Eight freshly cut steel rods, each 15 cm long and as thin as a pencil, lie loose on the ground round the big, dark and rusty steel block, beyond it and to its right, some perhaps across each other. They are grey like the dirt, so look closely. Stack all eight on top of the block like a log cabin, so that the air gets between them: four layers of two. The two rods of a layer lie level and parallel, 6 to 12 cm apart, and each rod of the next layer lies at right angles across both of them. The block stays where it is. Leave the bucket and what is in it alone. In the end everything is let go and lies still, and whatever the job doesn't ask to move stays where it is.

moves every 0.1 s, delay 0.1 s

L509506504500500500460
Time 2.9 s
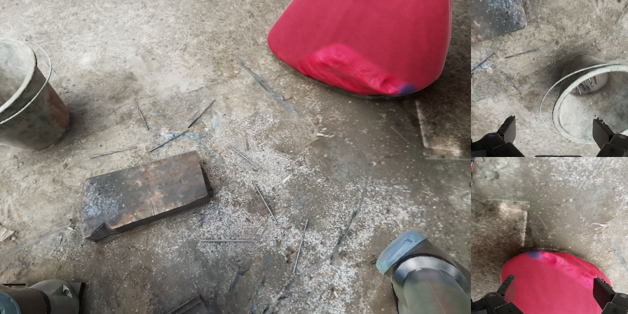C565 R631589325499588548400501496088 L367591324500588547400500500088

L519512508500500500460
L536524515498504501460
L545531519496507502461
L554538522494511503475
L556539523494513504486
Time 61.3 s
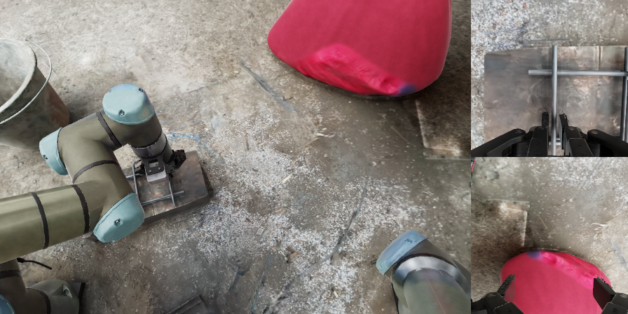C565 R631589325499588548400501496088 L449674316498600497405497469017

L501455496500500500540
L500443493500500500540
L501436489500500500540
L501439487500500500534
L501449487500500500522
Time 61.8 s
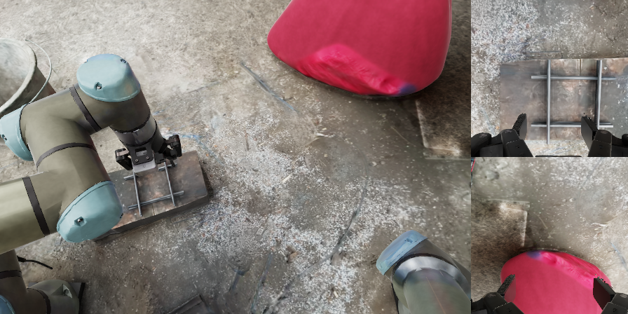C565 R631589325499588548400501496088 L449655313498600496405497469065

L501457488500500499510
L500471492
L501479494
L500490498
L501496499
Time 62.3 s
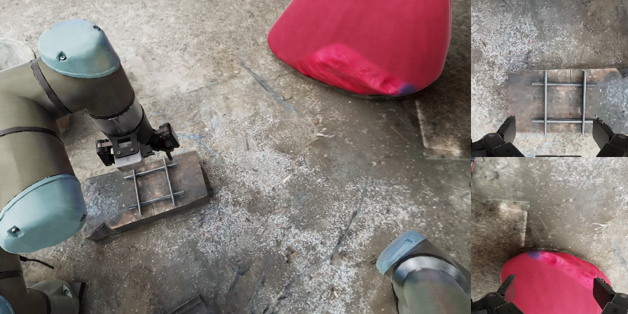C565 R631589325499588548400501496088 L449637308498600496405497469088

hold
hold
hold
hold
hold
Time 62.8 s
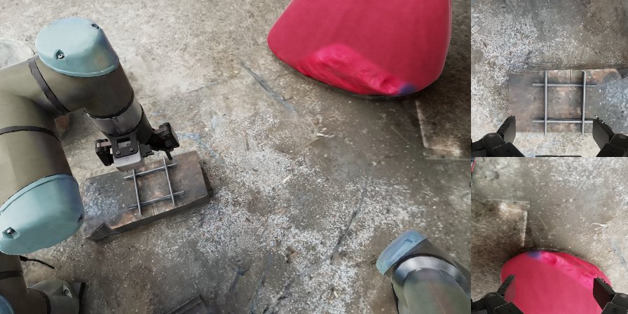C565 R631589325499588548400501496088 L449637308498600496405497469088

hold
hold
hold
hold
hold
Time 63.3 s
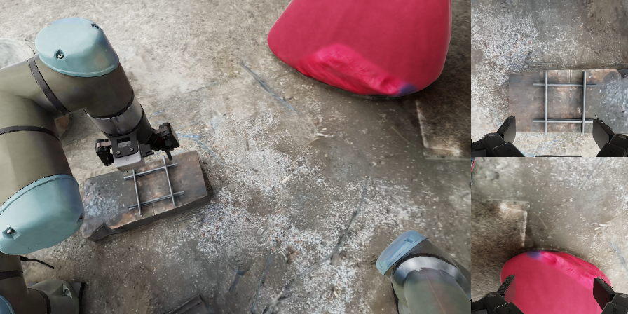C565 R631589325499588548400501496088 L449637308498600496405497469088

hold
hold
hold
hold
hold
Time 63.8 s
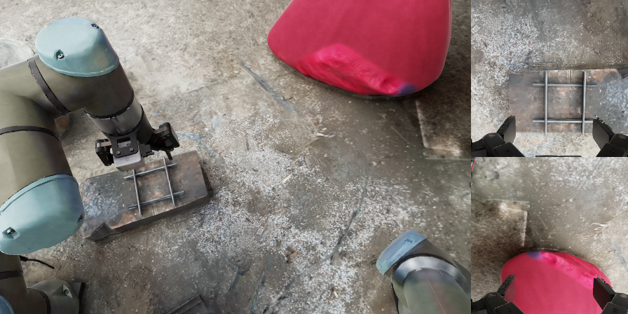C565 R631589325499588548400501496088 L449637308499600496405497469088

done
